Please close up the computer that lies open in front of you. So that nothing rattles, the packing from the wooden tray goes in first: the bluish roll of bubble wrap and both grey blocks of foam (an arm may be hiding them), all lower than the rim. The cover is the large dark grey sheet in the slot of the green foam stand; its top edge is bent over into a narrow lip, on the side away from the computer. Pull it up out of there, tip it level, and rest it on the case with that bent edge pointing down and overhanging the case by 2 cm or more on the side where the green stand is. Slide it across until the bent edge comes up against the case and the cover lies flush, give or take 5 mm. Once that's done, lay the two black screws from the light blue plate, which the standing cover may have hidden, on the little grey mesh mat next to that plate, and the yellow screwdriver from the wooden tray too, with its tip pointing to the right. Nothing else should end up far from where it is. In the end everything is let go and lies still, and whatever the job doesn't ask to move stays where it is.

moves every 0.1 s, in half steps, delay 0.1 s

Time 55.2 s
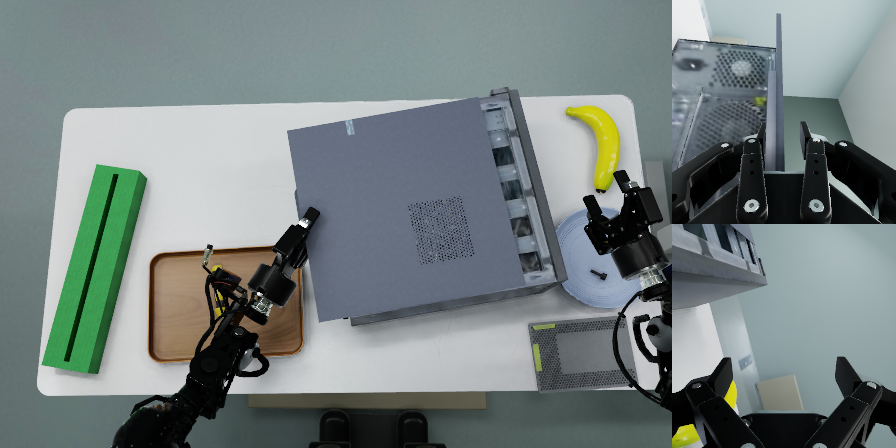C575 R606767338471509595526405516089e622725226 L484775326555489583487401496037e425746229

L505510496
L480510493
L460512492
L459514494
L466510494
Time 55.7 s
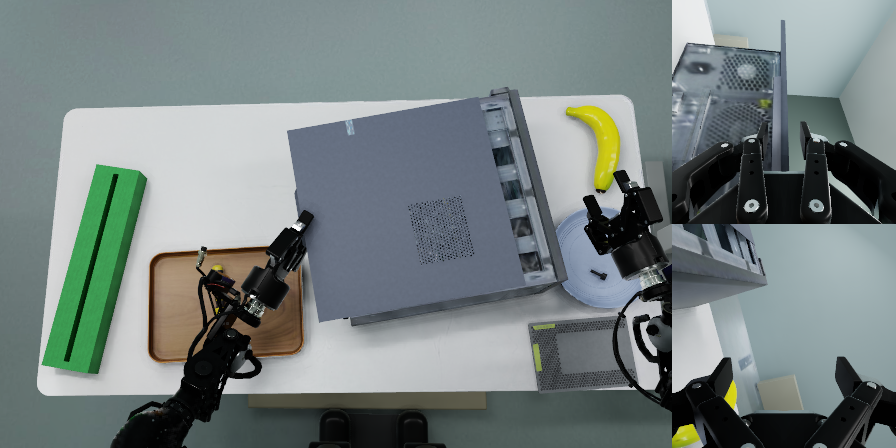C575 R606767338471509595526405516089e622725226 L479777325555490583487401497037e424747226

L470504494
L469504497
L475504497
L480502497e498510477
L483502496e500512478
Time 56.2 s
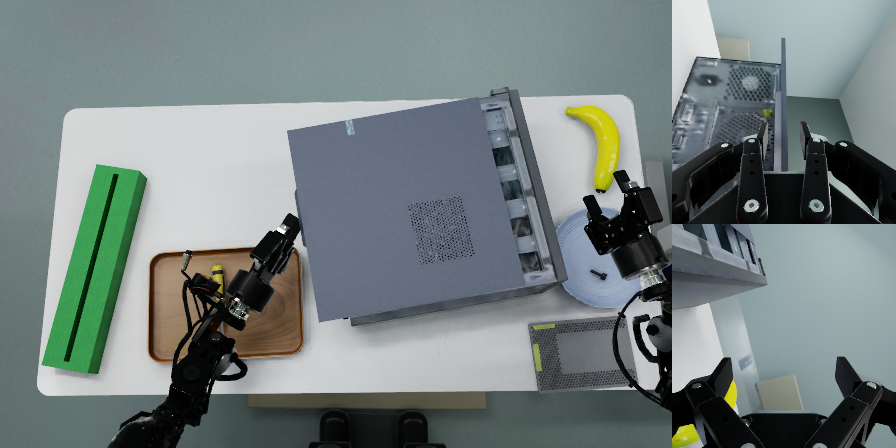C575 R606767338471509595526405516089e622725226 L473777324556490582488401497037e422747223

L485506495497498499463
L487504494498500501463
L484500498500500500476
L489500500e504508488
L494502500e506508489
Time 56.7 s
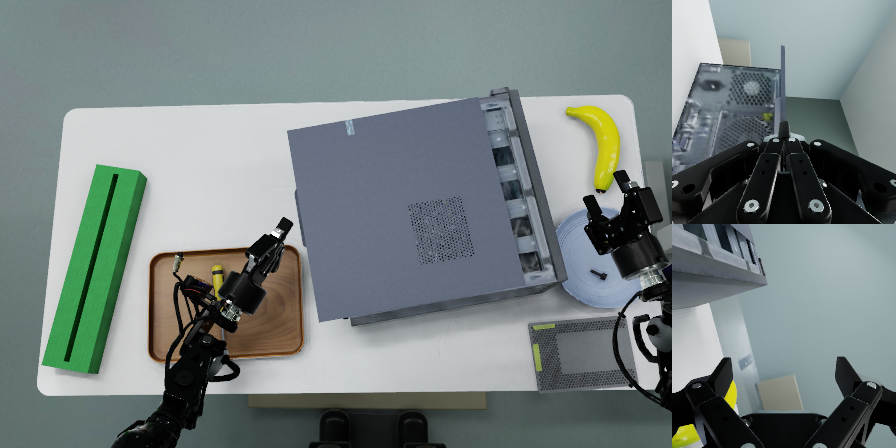C575 R606767338471509595526405516089e622725226 L470777323555490583488401497000e422749220

L499506498
L501504497
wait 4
L503500503
L507500508
L514498510
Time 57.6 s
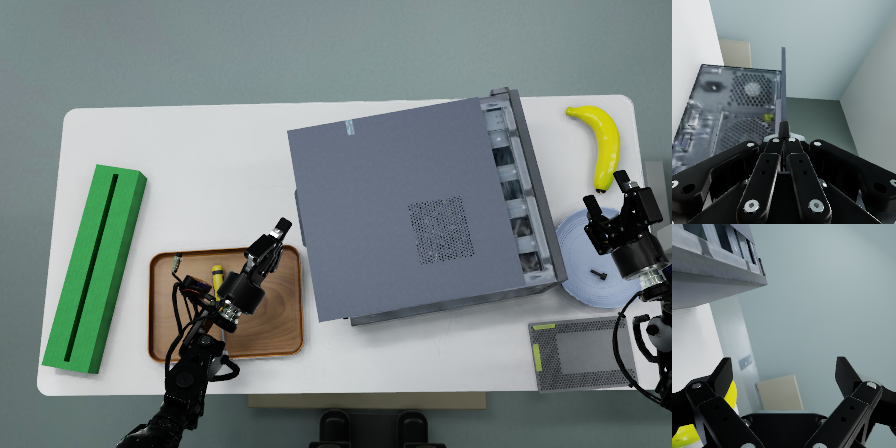C575 R606767338471509595526405516089e622725226 L471778324555491583487401497000e423750219

L518498508
L519500504e521516492
L517500500e520518486
L516502498
L523502500
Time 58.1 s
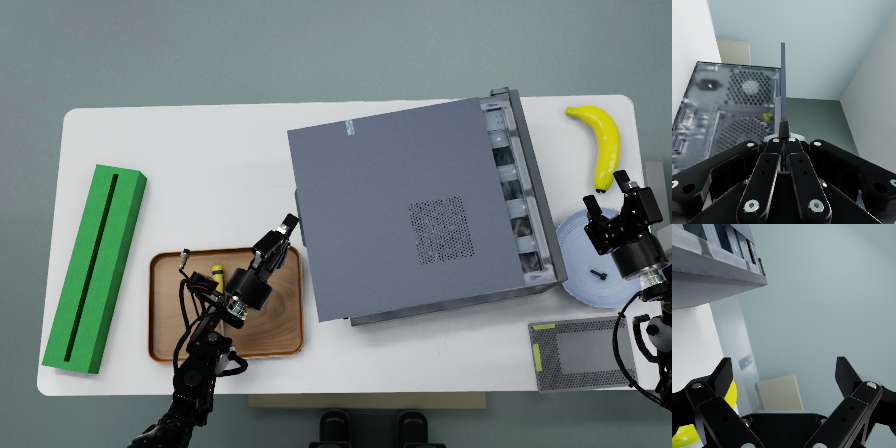C575 R606767338471509595526405516089e622725226 L474777325554490583487401497000e427752219

L530502499
L532502499
L533502498
L533502498e522512496
L535502497e524512495
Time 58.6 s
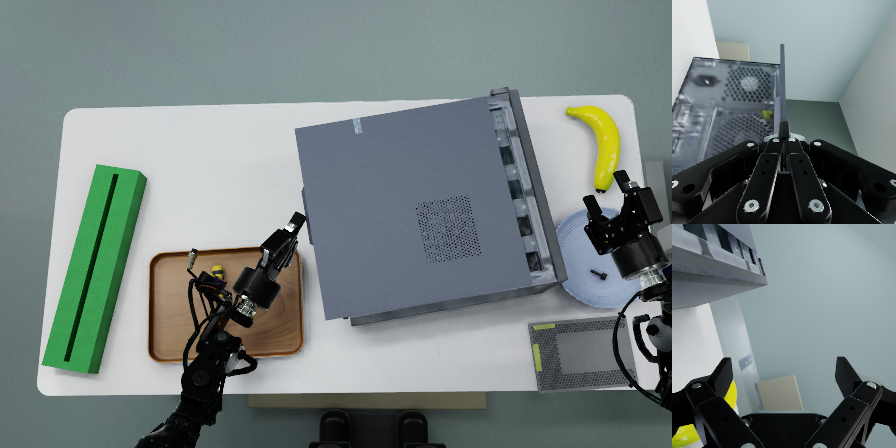C575 R606767338471509595526405516089e622725226 L478777326554490584488401496000e429753219

L533504498
L532504499
L532504499
L532504499
L533504498
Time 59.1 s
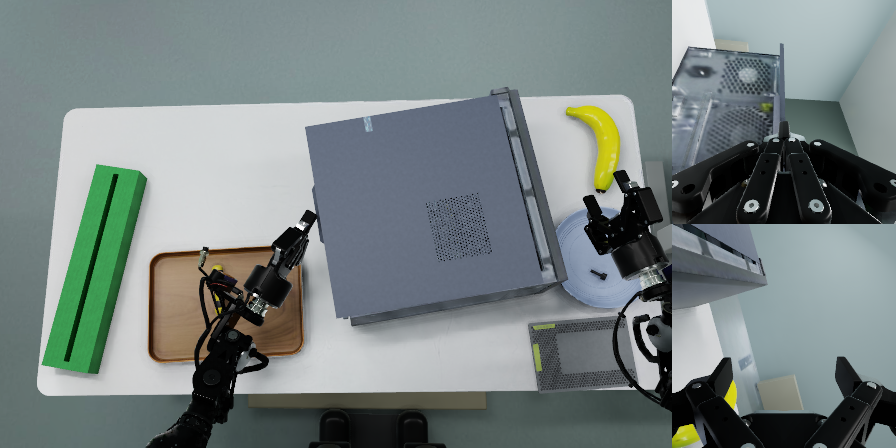C575 R606767338471509595526405516089e622725226 L482777327554490584487401496000e433755219

L533504498
L533504498
L533504496
L533506496
L529506493
